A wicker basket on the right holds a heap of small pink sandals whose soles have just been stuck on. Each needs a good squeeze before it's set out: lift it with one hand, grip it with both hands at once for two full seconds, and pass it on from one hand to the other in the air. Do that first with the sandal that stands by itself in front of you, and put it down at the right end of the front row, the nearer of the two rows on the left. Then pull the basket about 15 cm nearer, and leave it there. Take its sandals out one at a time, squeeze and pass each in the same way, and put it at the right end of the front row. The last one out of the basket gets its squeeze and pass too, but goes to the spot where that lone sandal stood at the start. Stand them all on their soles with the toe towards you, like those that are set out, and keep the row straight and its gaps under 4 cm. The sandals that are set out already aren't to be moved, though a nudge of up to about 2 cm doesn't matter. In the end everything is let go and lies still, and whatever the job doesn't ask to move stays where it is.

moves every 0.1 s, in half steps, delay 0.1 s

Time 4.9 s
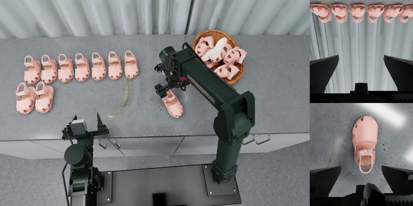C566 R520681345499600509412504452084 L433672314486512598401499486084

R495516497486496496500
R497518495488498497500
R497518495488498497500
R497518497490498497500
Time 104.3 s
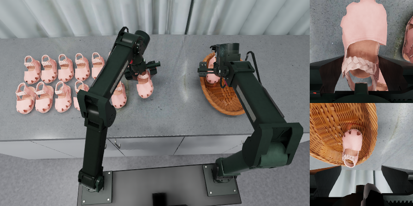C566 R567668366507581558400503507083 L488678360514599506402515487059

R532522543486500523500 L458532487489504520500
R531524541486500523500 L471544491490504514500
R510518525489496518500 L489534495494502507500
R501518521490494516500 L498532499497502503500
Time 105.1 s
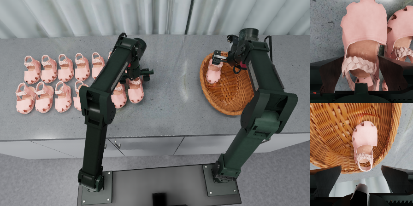C566 R582674379498589546402489516083 L478690358499600498401499489059

R486514513496496514500 L510516501
R487514511496496514500 L509514498
R485512511497496512500 L509510498
R483512510497496510500 L509508498
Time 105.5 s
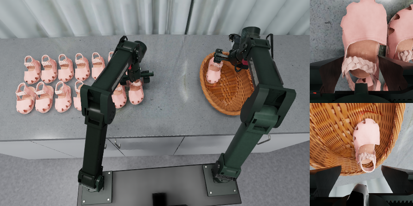C566 R583676381495590544403486517083 L478693358499600498401499489059

R481514510497496510500 L509508498
R481516510497496510500 L509510498
R480512505499494510500 L509506498
R481506503500494508500 L509502498
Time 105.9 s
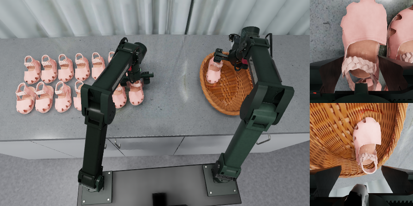C566 R584678383494590543403485518083 L478695358499600498401499489059

R481504503500494508500 L507500498
R481504503500494508500 L509496498
R481504501500494508500 L507496498
R481504501500494506500 L507498498
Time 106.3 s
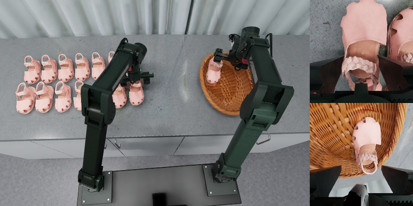C566 R583679383493590543403484518083 L479695358499600498401499489059

R485502500501496504500 L504500499
R489502501
R494502500
hold
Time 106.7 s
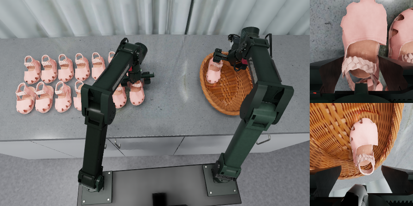C566 R582679383490590543403481517083 L479695358500600498401499489059

hold
hold
hold
hold
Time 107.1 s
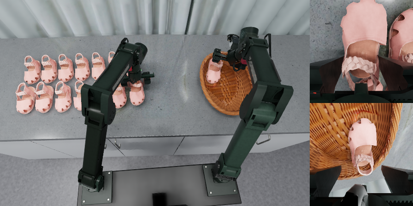C566 R581679383490590543403481516083 L479695358500600498401500489059

R497518510 L500508500
R493536519 L499516502499500498500
R492548523 L499518502
R493542519 L498518501
R497532518 L496518501
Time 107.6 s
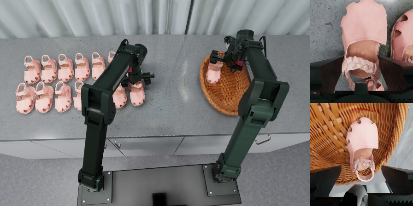C566 R580685386489590542403481516083 L480697358501600498401501489059

R500524515 L497514503
R501522511501502496500 L497512503
R500520508 L498512501
R502518509 L496512499
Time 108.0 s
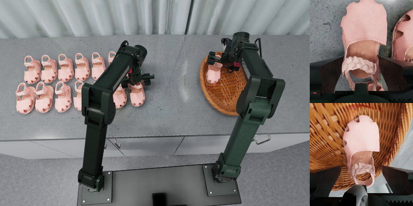C566 R579690388489589543403481515083 L480699358501600498401501489059

R502514507 L496510499
R503512505500502500494 L498508501
R500512506501502498494 L498508501
R500514506501502498488 L498508501
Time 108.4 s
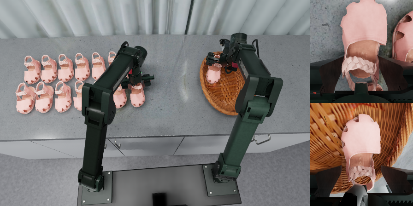C566 R578692389489589544403481515080 L480700358501600498401501488059

R503510503499502498488 L498508501498498499515
R504506501498502499488 L498506501498498499515
R504502501498502499488 L496504501500500500511
R504500501501502498488 L498502501
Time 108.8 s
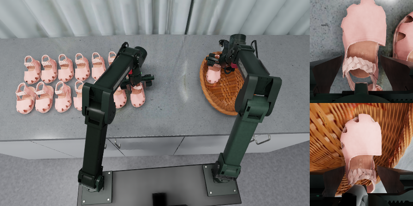C566 R578694390489589543403481515063 L480701358501600497401501488072

R502500501500502500488
R502500501500502500488
R502500501501502498488
R502500501501500498494
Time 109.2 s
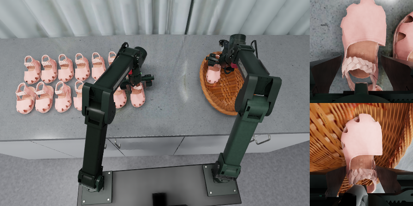C566 R578694390490589543403481516059 L479701358501600498401501488073

R502500501500500500494
R502500501500500500494
R500498500500500500504
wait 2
R500476500 L498472501
R500450500 L498446501
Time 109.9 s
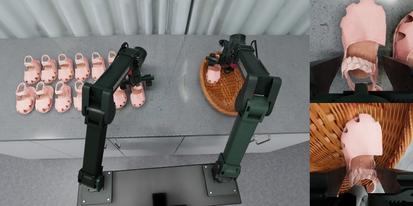C566 R579694390490590543403482516059 L479701358501600498401501488073

R489426495498506501500 L505430497509510496500
R478416488497514503500 L513432491520522495500
R460434479495522505500 L523444490527528491500
R447456474492524508500 L531456493532532490500
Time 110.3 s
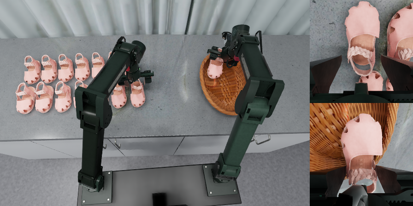C566 R577681389492590543404481521059 L480689357504600506400504496073

R440476470490526508500 L533464494532532490500
R442482470490530508500 L536464497532532488500
R442488470492530506500 L538466497534532488511
R440496468492530506500 L538466495534534488511
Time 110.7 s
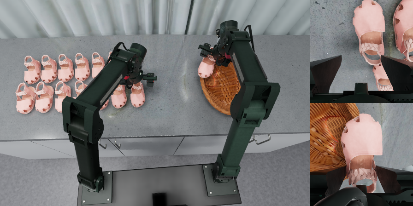C566 R564675385494592540409478536059 L484682355512596523402508516075

R442502468492530506500 L538466495534534488506
R442502470492530506500 L538466495535534486500
R442502470492530506500 L538466495535534486500
R442500468492528506500 L541464494535534486500
